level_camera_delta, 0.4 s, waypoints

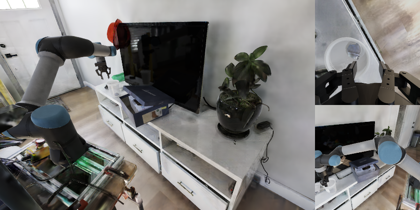R -520 481 1333, -1 100 -1, -97 -1 -23, 43. Camera 678, -4 52 85, 100 8 0

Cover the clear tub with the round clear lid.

R505459488501501500538
